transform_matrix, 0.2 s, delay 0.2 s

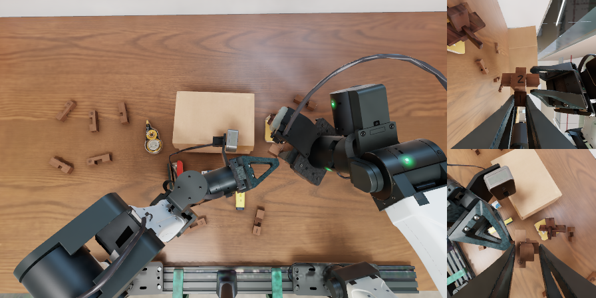R 276 -124 190, 30 40 -87, 85 -52 5, 37. L 249 -96 161, 32 -95 1, -4 0 100, 17. Camera 145 4 705, 25 1 -97, 0 -100 -1
right matrix: 0.433 0.851 0.297 0.276 0.751 -0.523 0.402 -0.124 0.498 0.049 -0.866 0.190; gripper: 0.037
left matrix: 0.947 -0.038 0.320 0.249 0.320 -0.004 -0.947 -0.096 0.037 0.999 0.008 0.161; gripper: 0.017

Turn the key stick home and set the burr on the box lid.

right matrix: 0.435 0.851 0.294 0.276 0.752 -0.523 0.401 -0.124 0.495 0.047 -0.868 0.189; gripper: 0.000
left matrix: 0.946 -0.038 0.321 0.249 0.321 -0.004 -0.947 -0.096 0.037 0.999 0.008 0.161; gripper: 0.000
